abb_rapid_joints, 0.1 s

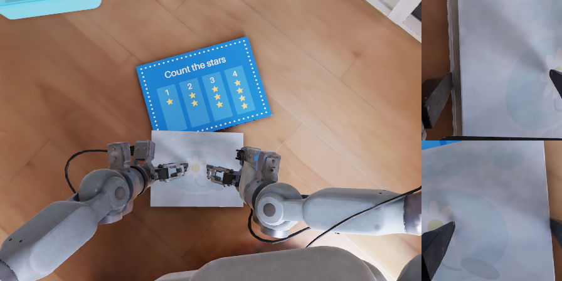R joints -38 57 -61 92 100 14 39, 304 -8 43, 41 30 -86, -13 -92 -38, 94. L joints 49 -41 36 -90 -88 21 -17, 323 125 49, 26 -41 -87, -11 -91 40, 93. Camera 122 48 1438, 18 -2 -98, -11 -99 0
T_ROB_R: MoveAbsJ [-38.3,56.9,-61.4,92.0,100.4,13.5,38.8], vmax, fine, tool0;
T_ROB_R: g_MoveTo 94.3;
T_ROB_L: MoveAbsJ [49.0,-41.4,35.9,-90.5,-87.6,21.3,-16.8], vmax, fine, tool0;
T_ROB_L: g_MoveTo 92.7;

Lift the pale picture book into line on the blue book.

T_ROB_R: MoveAbsJ [-37.2,56.9,-60.8,91.5,101.1,12.0,36.8], vmax, fine, tool0;
T_ROB_R: g_MoveTo 91.8;
T_ROB_L: MoveAbsJ [48.4,-42.7,35.4,-89.9,-88.6,21.6,-17.8], vmax, fine, tool0;
T_ROB_L: g_MoveTo 91.1;
